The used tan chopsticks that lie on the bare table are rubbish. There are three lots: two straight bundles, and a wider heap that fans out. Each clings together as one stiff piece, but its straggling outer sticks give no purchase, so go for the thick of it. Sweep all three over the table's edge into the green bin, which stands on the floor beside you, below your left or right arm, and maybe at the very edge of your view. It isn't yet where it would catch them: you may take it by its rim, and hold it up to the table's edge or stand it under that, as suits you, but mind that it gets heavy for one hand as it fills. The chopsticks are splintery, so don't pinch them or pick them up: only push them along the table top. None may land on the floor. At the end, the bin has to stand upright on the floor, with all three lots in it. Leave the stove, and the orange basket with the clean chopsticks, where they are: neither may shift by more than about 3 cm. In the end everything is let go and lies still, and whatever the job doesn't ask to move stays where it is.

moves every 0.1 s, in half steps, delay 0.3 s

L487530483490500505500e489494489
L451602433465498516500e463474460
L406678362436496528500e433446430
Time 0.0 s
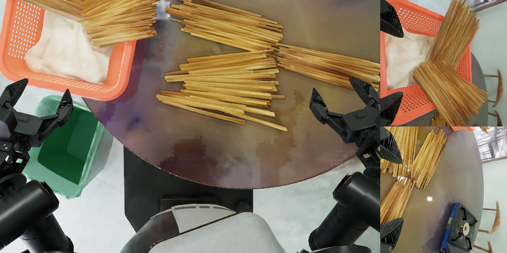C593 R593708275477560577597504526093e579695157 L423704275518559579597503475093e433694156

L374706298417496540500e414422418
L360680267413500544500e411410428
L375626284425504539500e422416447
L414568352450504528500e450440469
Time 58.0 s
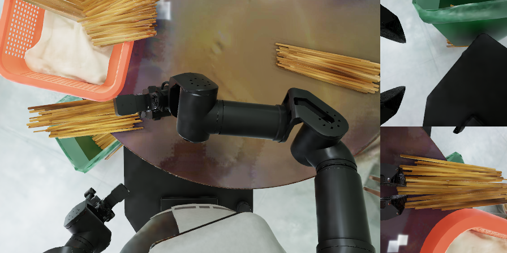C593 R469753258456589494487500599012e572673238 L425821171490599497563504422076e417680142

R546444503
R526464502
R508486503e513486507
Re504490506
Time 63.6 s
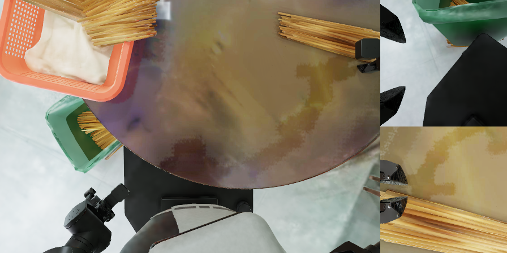C593 R635754292493600500498500600019e625636227 L425821171490599497563504422076e417680142

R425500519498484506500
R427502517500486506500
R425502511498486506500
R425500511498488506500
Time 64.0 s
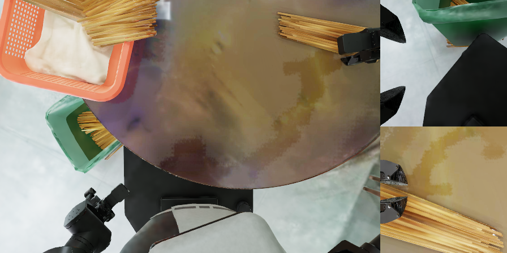C593 R622754297490599498486500599019e621637232 L425821171490599497563504422076e417680142

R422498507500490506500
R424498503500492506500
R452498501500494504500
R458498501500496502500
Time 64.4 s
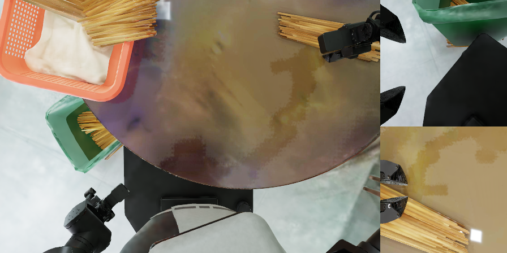C593 R607755299486599496477500597019e617637235 L425821171490599497563504422076e417680142

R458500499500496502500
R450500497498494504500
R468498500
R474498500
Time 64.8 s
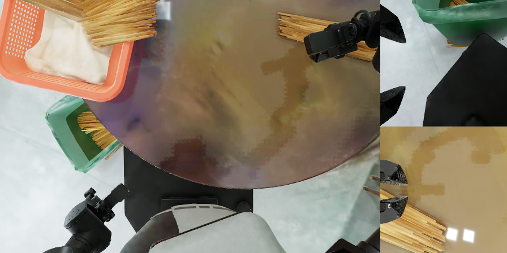C593 R598755299484599496474500597019e616636236 L425821171490599497563504422076e417680142

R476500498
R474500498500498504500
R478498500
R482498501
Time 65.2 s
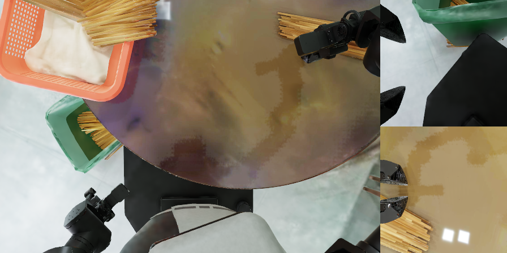C593 R592755298483598494472501596019e615635237 L425821171490599497563504422076e417680142

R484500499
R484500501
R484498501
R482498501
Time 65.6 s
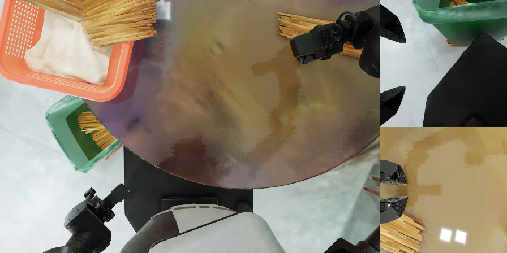C593 R589755297482598494471501596019e615635237 L425821171490599497563504422076e417680142

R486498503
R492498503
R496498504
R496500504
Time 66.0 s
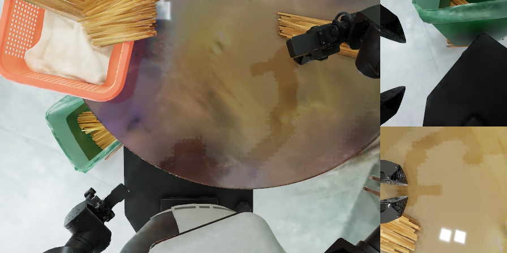C593 R587755297482598494471501596019e615635237 L425821171490599497563504422076e417680142

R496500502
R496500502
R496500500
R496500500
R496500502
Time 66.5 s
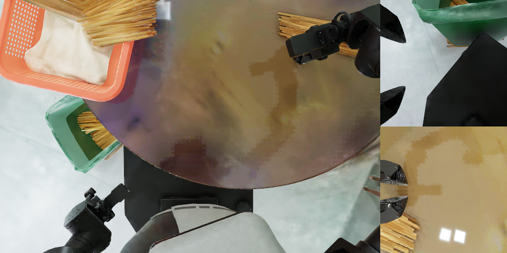C593 R586754297482598494471500596019e615634237 L425821171490599497563504422076e417680142

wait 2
R496500500
R496500500
R496500500
R496500500
R513484491500504496500
R531468484501510490500
R547458483501514486500
R549458481501514486500
R557472488501512486500
R564486496501512486500
R570496501501512486500
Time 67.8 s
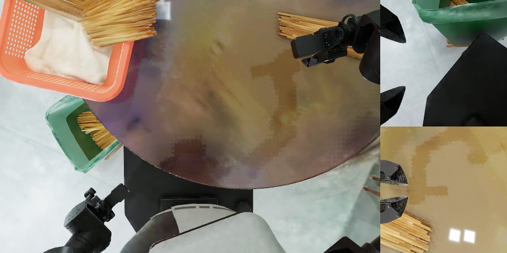C593 R593749295489599496479502598019e620629234 L425821171490599497563504422076e417680142

R570500503501512488500
R575502505501512488500
R575504505501512488500
R574504503503512488500
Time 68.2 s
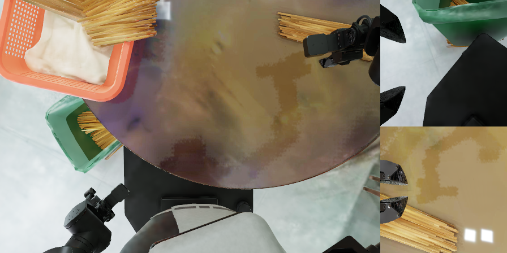C593 R605746294498600498487502599019e623626231 L425821171490599497563504422076e417680142

R574506501503512486500
R574506501501514486500
R572504503501512488500
R572504501503512488500
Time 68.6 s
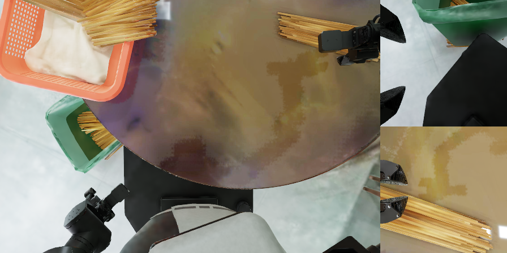C593 R619746296506600500495501600019e624626230 L425821171490599497563504422076e417680142

R572506501503512488500
R574506501503512488500
R574504503503512488500
R572504501503512488500
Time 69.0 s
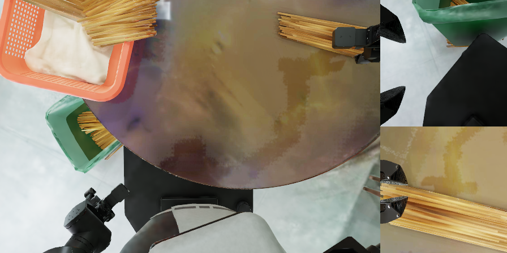C593 R633746297514599501504499600019e624628229 L425821171490599497563504422076e417680142

R572504501505512488500
R544504499501508492500
R538504499502506494500
R540504501501506492500
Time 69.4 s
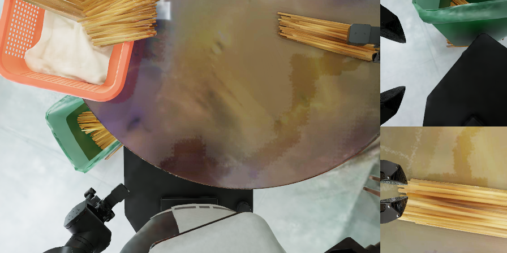C593 R647747298522597502512495599019e624630229 L425821171490599497563504422076e417680142

R544504501503508492500
R526502502502504496500
R522502500502504496500
R520502501
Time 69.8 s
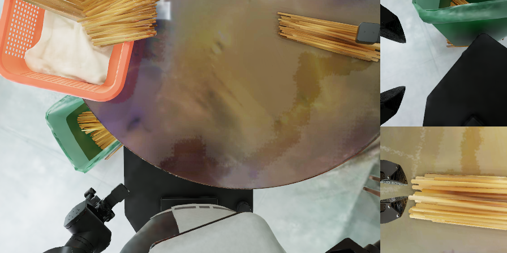C593 R655747298528596503517492598019e623631230 L425821171490599497563504422076e417680142

R520502501502504498500
R518500501
R514500501500502498500
R512502501500502496500
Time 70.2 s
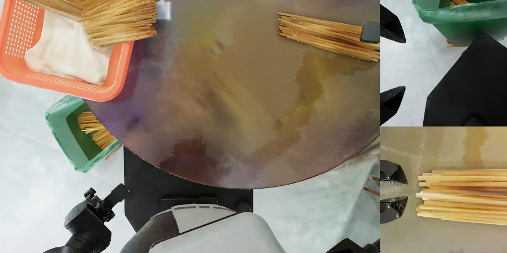C593 R660748299530595503519491598019e622633230 L425821171490599497563504422076e417680142

R510502501
R512502499502502498500
R512500499
R508502497
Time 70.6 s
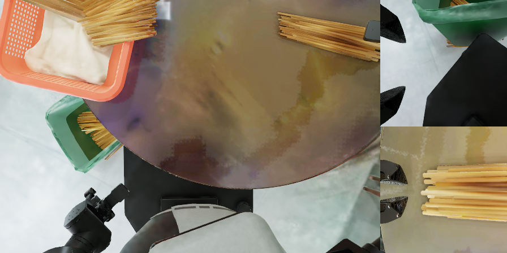C593 R663748299532595503520490597019e622634231 L425821171490599497563504422076e417680142

R504502498
R502500500
hold
hold
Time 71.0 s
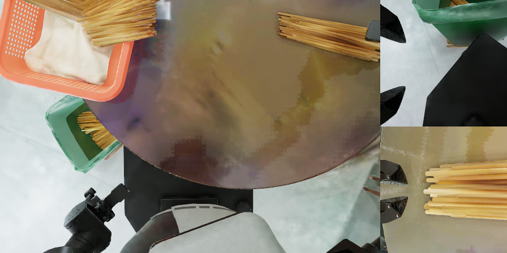C593 R664748299532595504521489597019e622634231 L425821171490599497563504422076e417680142

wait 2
R498516496
R495532492500502500500
R488534495
R484526501
R473512510500500502500
R463504511502498504500
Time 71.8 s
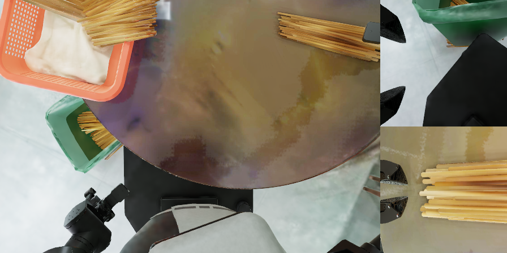C593 R663751298532595504522489597019e621636231 L425821171490599497563504422076e417680142

R458500529504488506500
R457498547506478506500
R460496557506476504500
R454498555506476504500
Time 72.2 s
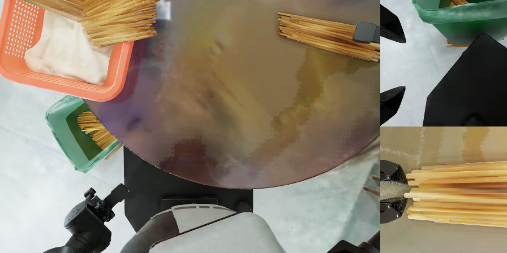C593 R657754300530595505520489597019e619638233 L425821171490599497563504422076e417680142

R451498549506474506500
R451500543504474506500
R449500542504476506500
R445500542505478508500
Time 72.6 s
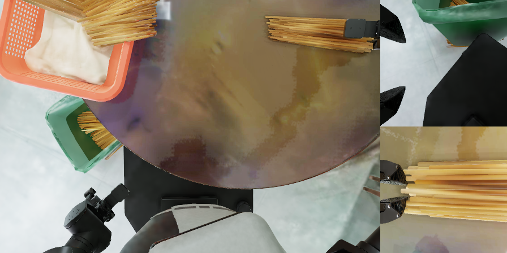C593 R648754311525596514503485599019e616638235 L425821171490599497563504422076e417680142

R442500536503478508500
R442500534503478508500
R438502530503478508500
R440502526501478508500
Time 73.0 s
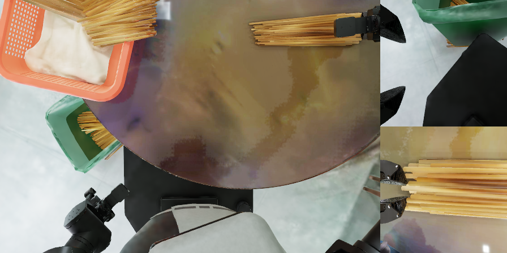C593 R638754319518596520487482598019e613639238 L425821171490599497563504422076e417680142

R463500515500488504500
R471500510500490504500
R464500508498488504500
R461500513500488504500
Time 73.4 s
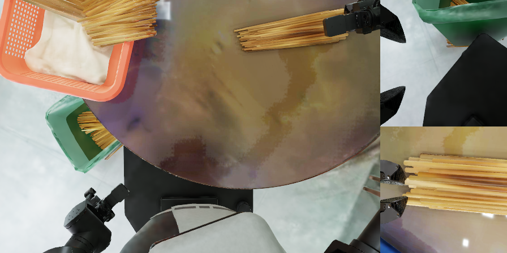C593 R626754325509597523474480594019e609641240 L425821171490599497563504422076e417680142

R472502508500492504500
R480502503500494502500
R482500503500496502500
R478500504498494502500
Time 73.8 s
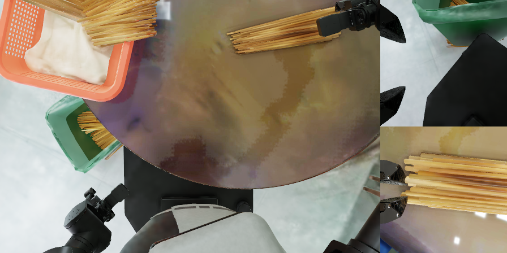C593 R619753327505597523468479592019e607642242 L425821171490599497563504422076e417680142

R480498505
R486500505500498502500
R488502501500496502500
R486502501
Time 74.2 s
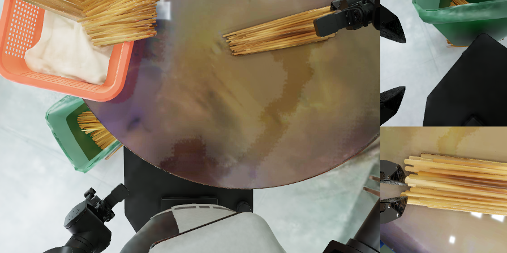C593 R616754327503597523465480591019e606643242 L425821171490599497563504422076e417680142

R486502503500496502500
R486500503
R494500500
hold
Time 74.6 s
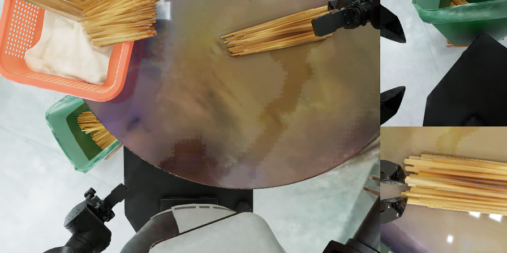C593 R614754328501597523463479591019e605643243 L425821171490599497563504422076e417680142

hold
hold
hold
R507498485498510498500
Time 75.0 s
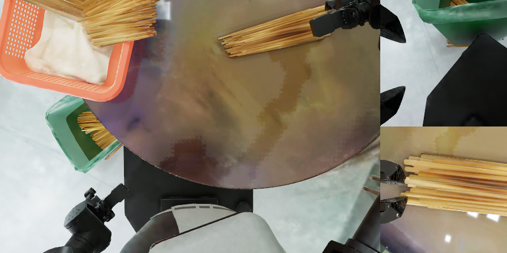C593 R612754328500597523462479590019e605643243 L425821171490599497563504422076e417680142

R516500467498518498500
R507500455496518498500
R499500456496516500500
R465500482496498504500
R446500508499484508500
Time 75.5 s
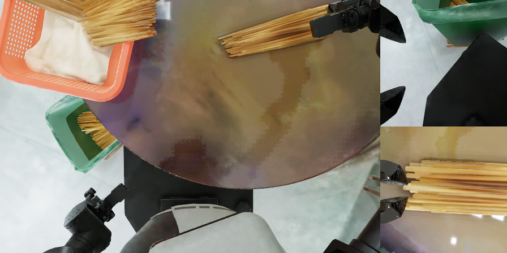C593 R615754324504598522470480593019e609639241 L425821171490599497563504422076e417680142

R431500519499480510500
R431502517499482510500
R433502513497482510500
R428504509497482510500
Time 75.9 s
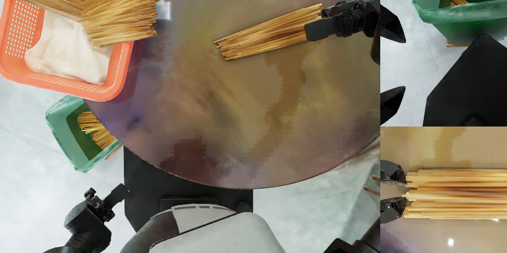C593 R608753322500598520469481593019e611637240 L425821171490599497563504422076e417680142

R430504505497484508500
R428504499495484508500
R427502495493486509500
R429502493495486508500
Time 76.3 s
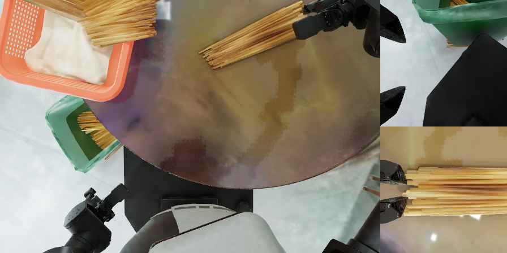C593 R594753325490598518458479589019e605640244 L425821171490599497563504422076e417680142

R456504495496492506500
R463504490496494504500
R463504488496494504500
R453502487494492506500
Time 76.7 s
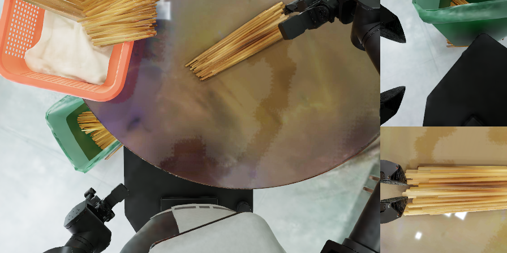C593 R580753324483598514451480585019e599642246 L425821171490599497563504422076e417680142

R465502492496494504500
R478502494498496502500
R479502491
R477502490496496502500
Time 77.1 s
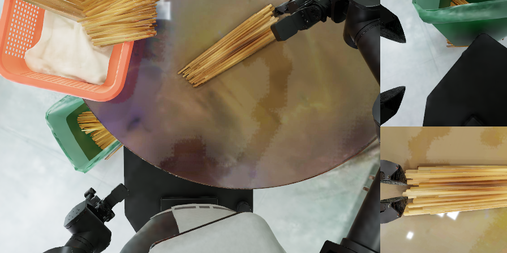C593 R574753323480597511448480583019e597643247 L425821171490599497563504422076e417680142

R483500493
R488502497
R485502493498498502500
R483500493
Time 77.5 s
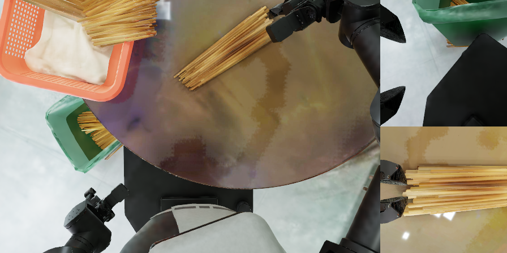C593 R570753321478597509447481582019e596643247 L425821171490599497563504422076e417680142

R484500495
R486502495
R490500497
R494500498
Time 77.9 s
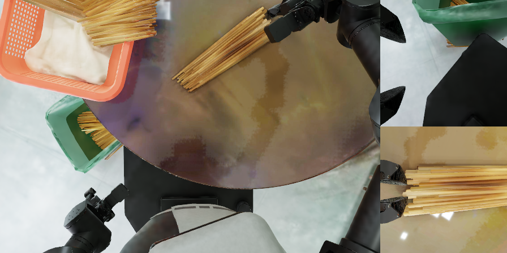C593 R568754321478597508446481582019e596643247 L425821171490599497563504422076e417680142

hold
hold
hold
R483500485496498502500
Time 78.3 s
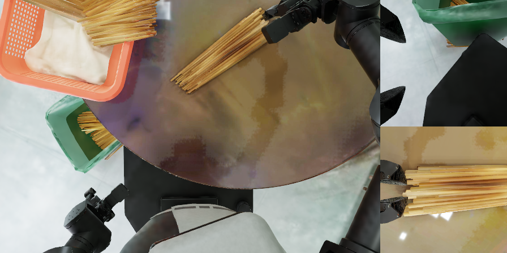C593 R567754320478597508446481582019e596643247 L425821171490599497563504422076e417680142

R468500470494498502500
R455502457492500503500
R449500451492500503500
R448500449492502503500
R449500451492502503500
R451500451492502503500
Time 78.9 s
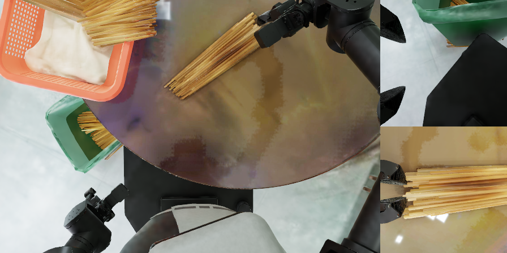C593 R560754315476597504447483583019e598641247 L425821171490599497563504422076e417680142

R450500449494504502500
R452500447494506502500
R452500447492506503500
R452500447492506503500
